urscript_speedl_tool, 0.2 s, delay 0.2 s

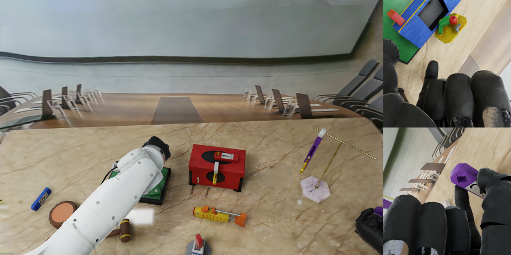R 544 756 369, 60 39 69, 76 -2 -65, 22, tips 9 -128 188, 11 -162 187, -3 -130 114, 11 -124 105, 25 -126 96. L -143 717 532, -25 97 4, 15 0 99, 50, tips -29 126 205, -23 178 193, -25 138 99, -4 131 97, 12 130 94. Camera 810, -1 71 70, 100 2 0

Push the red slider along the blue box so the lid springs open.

speedl(in_tool([0.000, 0.000, 0.000, 0.00, 0.00, 0.00]), a=5) # right
rq_move(123) # right
set_thumb([0.000, 0.000, 0.000]) # right
set_index([0.000, 0.000, 0.000]) # right
set_middle([0.000, 0.000, 0.000]) # right
set_ring([0.000, 0.000, 0.000]) # right
set_little([0.000, 0.000, 0.000]) # right
speedl(in_tool([0.043, -0.096, 0.021, -0.03, -0.29, -0.17]), a=5) # left
rq_move(164) # left
set_thumb([0.021, 0.019, -0.004]) # left
set_index([0.016, -0.024, -0.006]) # left
set_middle([0.000, 0.000, 0.000]) # left
set_ring([0.000, 0.000, 0.000]) # left
set_little([0.000, 0.000, 0.000]) # left
